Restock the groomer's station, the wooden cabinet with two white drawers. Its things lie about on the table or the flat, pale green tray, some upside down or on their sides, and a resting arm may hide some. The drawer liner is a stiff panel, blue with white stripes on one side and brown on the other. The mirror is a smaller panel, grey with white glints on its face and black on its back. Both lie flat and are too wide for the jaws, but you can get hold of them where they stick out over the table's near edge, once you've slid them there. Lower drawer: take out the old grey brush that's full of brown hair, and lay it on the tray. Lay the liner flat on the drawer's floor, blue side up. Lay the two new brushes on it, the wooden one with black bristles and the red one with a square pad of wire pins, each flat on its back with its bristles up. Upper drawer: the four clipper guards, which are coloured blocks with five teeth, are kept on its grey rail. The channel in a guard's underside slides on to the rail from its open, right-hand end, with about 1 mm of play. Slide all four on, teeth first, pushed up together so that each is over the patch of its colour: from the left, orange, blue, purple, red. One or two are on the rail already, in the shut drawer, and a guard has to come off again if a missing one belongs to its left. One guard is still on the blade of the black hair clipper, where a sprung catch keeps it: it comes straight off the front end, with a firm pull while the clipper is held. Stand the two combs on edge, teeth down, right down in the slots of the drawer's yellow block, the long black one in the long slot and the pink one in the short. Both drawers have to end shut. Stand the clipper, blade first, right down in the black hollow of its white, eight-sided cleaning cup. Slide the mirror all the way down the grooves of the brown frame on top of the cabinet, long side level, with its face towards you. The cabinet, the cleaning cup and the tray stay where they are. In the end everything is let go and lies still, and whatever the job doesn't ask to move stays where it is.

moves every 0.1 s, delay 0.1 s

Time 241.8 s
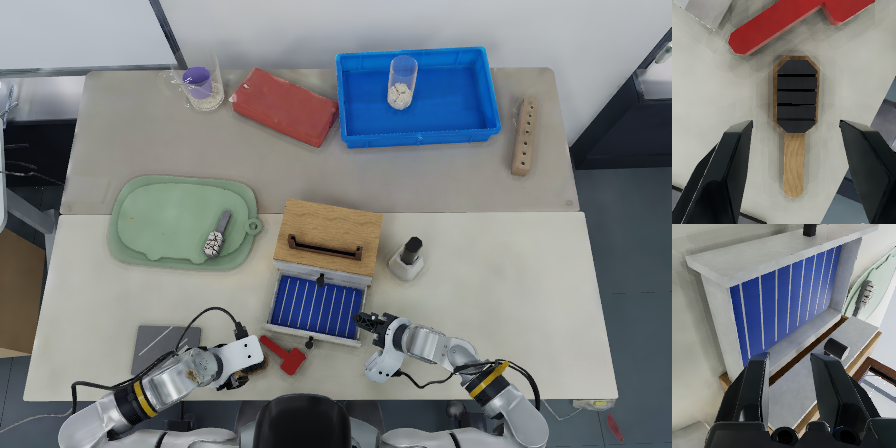C569 R506752296436567537432427513023e565713246 L452758276531594514537502407049e405706245

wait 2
L502508501
L503514501
L502517503501501501500
L499512503
L499510503
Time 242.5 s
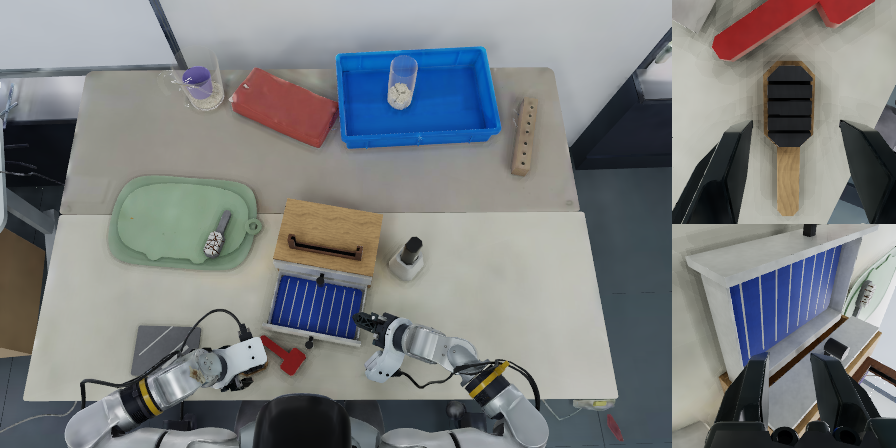C569 R506752296436567537432427513023e565713246 L453762276532594512537500407049e406709246

L499509502
L501509503
L502508503
L501508503
L501509502e501501504
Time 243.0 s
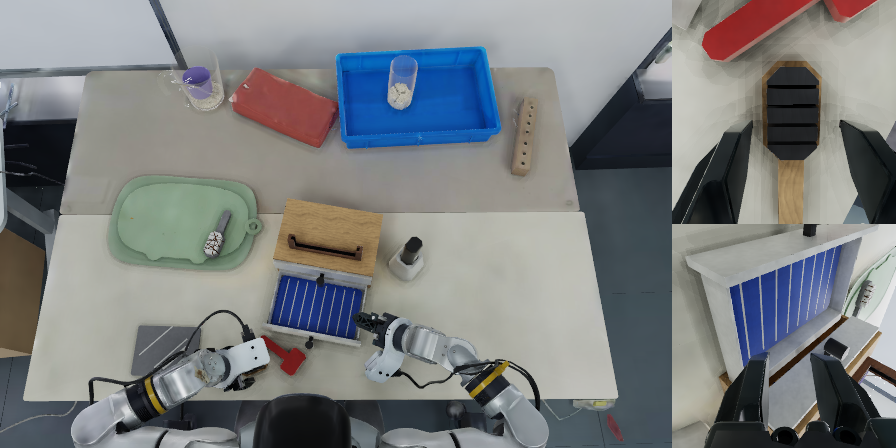C569 R506752296436567537432427513023e565713246 L453766276531594512536500407049e406712246

L501507503e501500504
L501504501
hold
hold
hold
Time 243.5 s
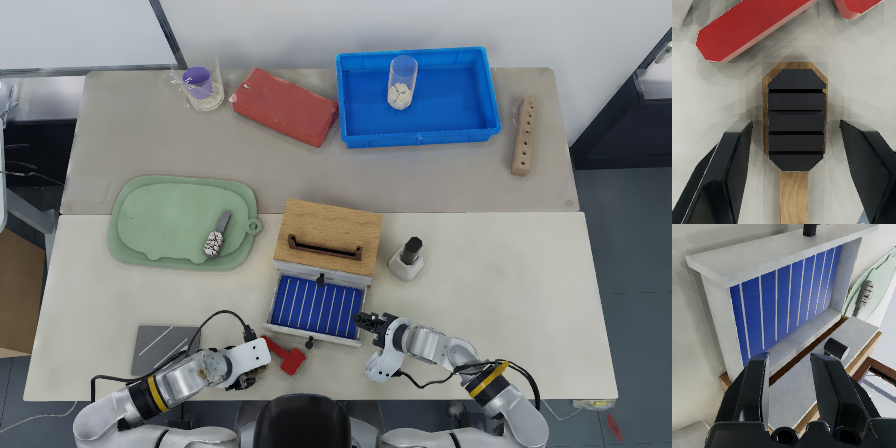C569 R506752296436567537432427513023e565713246 L454768276531594513536501407049e407713247

hold
R513497506 L500500501500500501460
R526493511 L500500501500500501460
R536489516 L500498499500500501465
R536487516 L500496498499500500467
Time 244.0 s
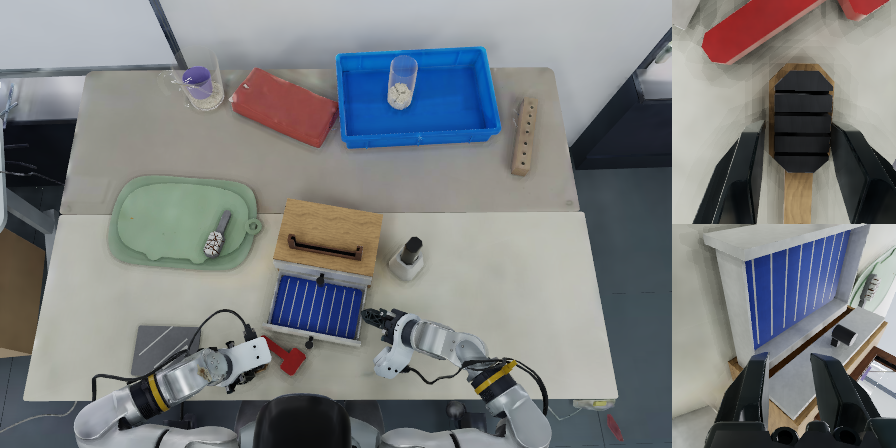C569 R512751298436567538432428513023e566710246 L453768277530594514536502407034e407712248

R537488516 L502483500499501499467
R538488516 L504471501499502499467
R537491515 L512464504498506498490
R534494512 L518464505496510497490
R528497508 L517470504495510497490e507488525
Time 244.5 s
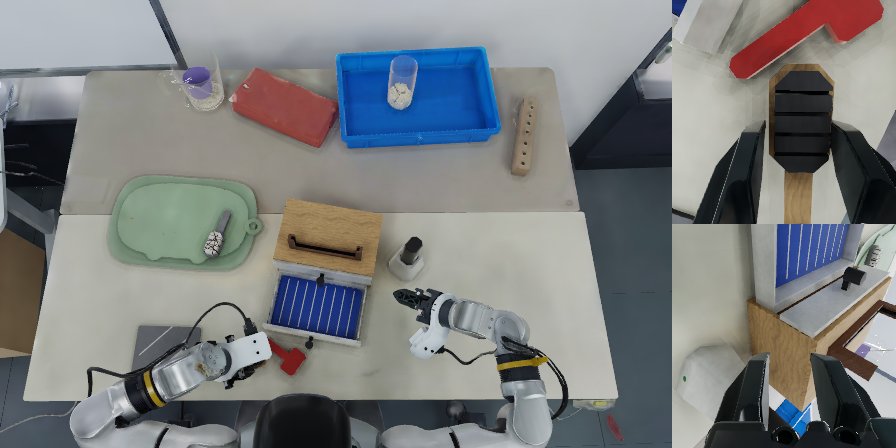C569 R527745306435566538433427512023e565708249 L456758279532594513532502405034e407709251

R518500503 L520477505494512497490e511490529
R509502500 L525482506493514497490
R503501499 L526486508494513497490
L525491512497513499490
L529494514499515500490
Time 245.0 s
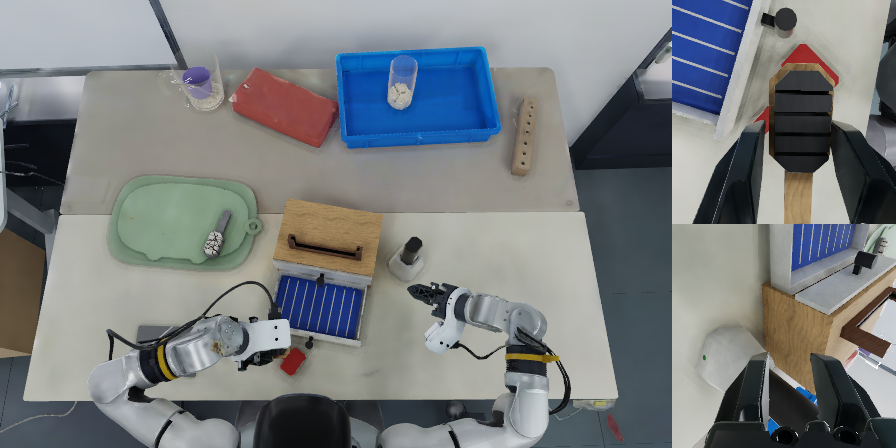C569 R532745308435567537432427513023e564708252 L467748283538592500510495401034e413706265

L524496513501513500490
L524499513502514500490e520492521
L527500513503517500490e522492520
L533501514503522499490
L529504513503522500490
